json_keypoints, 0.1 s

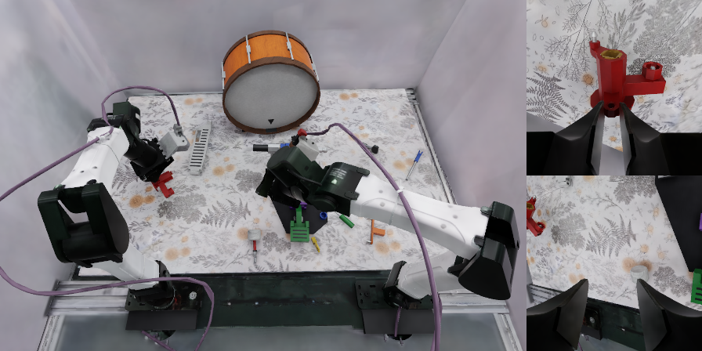R 218 20 198, 58 38 -73, -9 -85 -51, 49. L 313 353 121, 21 -18 -96, -84 -54 -8, 16. Camera -126 23 853, 51 2 -86, 0 -100 -2
{"right": {"points": [148.6, -24.8, 284.9, 220.9, 49.8, 215.6, 214.6, -9.1, 180.0]}, "left": {"points": [288.1, 374.7, 236.5, 297.9, 343.1, 119.8, 328.0, 362.3, 122.6]}}

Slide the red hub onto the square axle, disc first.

{"right": {"points": [140.8, -14.0, 264.8, 208.5, 73.4, 206.9, 200.6, 22.5, 161.5]}, "left": {"points": [270.5, 336.4, 245.8, 294.8, 300.6, 133.4, 311.2, 311.9, 135.2]}}
